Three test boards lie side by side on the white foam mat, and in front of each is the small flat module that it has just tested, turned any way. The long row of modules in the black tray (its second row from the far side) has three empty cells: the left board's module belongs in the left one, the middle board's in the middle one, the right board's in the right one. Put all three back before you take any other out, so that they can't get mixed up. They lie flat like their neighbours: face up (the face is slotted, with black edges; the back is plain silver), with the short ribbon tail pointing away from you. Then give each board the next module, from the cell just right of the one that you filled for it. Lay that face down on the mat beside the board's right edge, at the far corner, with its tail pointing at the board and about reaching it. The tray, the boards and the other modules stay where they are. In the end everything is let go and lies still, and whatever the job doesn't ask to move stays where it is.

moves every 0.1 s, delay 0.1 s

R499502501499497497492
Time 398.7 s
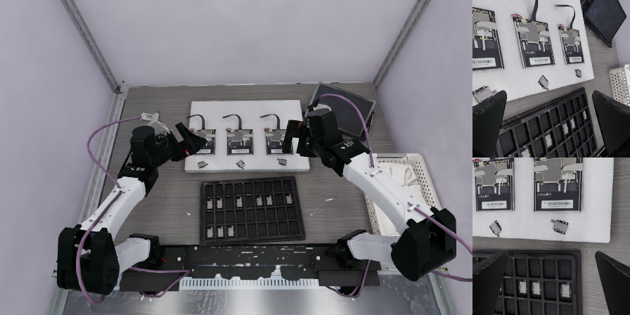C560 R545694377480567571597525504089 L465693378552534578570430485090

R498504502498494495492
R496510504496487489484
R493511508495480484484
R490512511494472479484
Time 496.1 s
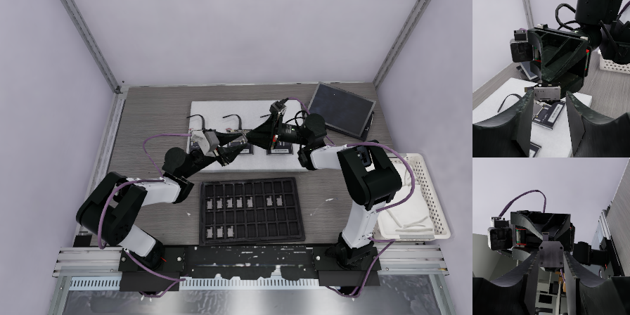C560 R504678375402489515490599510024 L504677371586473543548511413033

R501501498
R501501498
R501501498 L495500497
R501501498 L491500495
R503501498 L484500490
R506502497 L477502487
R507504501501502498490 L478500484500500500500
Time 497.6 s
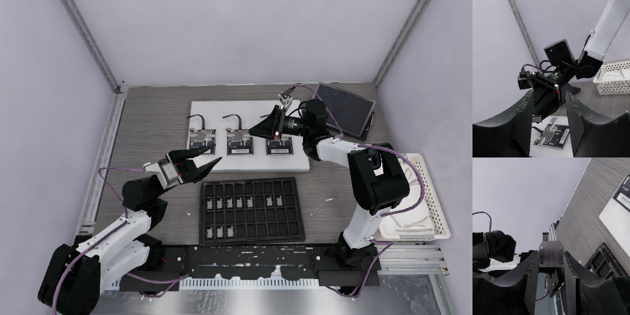C560 R507684386403506525516589543024 L485651344583451526547536419033

R513546534531496462490 L492505482499503504500
R513550533528492461490 L499517498492502505500
R513558532525488460490 L502520506490501504500
R513565528522484460490 L503520510490501503500
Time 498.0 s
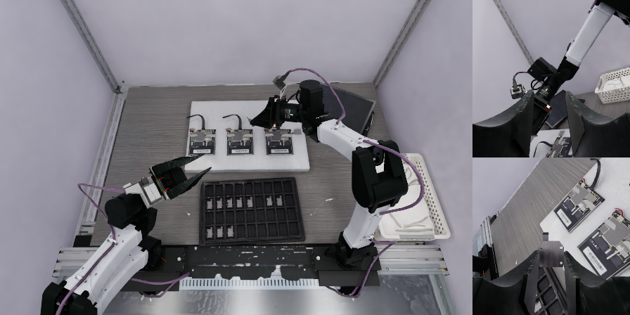C560 R509688398408526531540558571024 L481645334584448518545545423033

R513565523520480460490 L503519511491500503500
R511561519519474462490 L502518510492500502500
R509556516518471463490 L502517511492499502500
R510554514515467466490 L502515510493499502500
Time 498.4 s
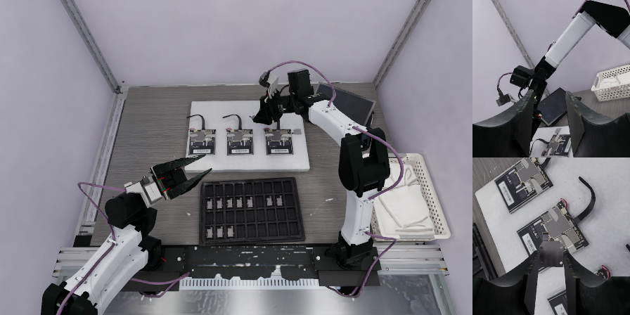C560 R512700410418550528542521588024 L481647334584450519544544421033

R511555510512465467490 L501509507495499501500
R512556505507467471490 L500504504
R512557498503469475490 L499501502
R511554488496476481490
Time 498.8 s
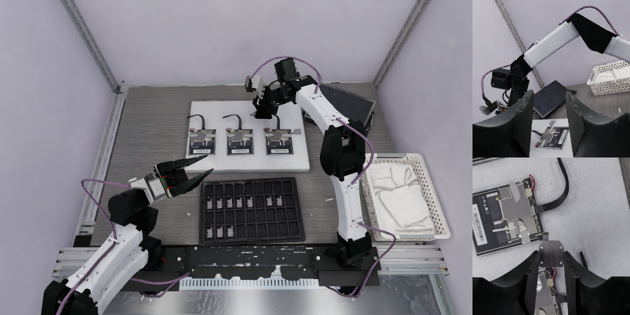C560 R513710420429568518518493598024 L482650336585453522543540419033

R509549485493481486490
R506540482491488491490
R503532482490492494490
R501523483491495497490
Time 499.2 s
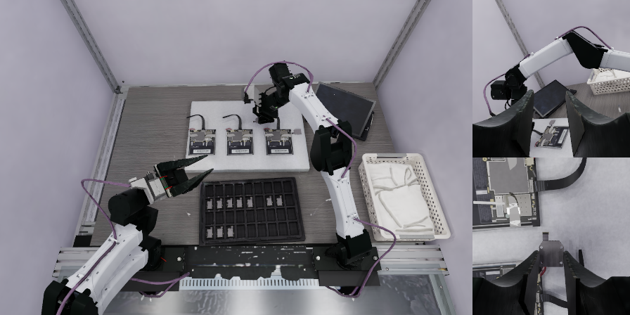C560 R516721420437578508501491600024 L482650336585453522543540419033

R499518486492496499490
R498517487493497500490
R498516487492498500490
R498516488492498500490
